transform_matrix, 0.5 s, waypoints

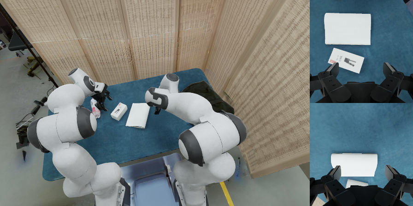R 449 -79 213, 6 26 -96, -97 24 0, 85. L 507 251 209, -10 -39 -91, -97 25 0, 85. Camera -178 -39 1191, 56 -3 -83, -8 -100 -2
right matrix: -0.233 -0.970 0.064 0.449 -0.936 0.241 0.257 -0.079 -0.265 0.000 -0.964 0.213; gripper: 0.085
left matrix: -0.227 -0.969 -0.101 0.507 -0.885 0.248 -0.393 0.251 0.406 0.000 -0.914 0.209; gripper: 0.085

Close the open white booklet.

done
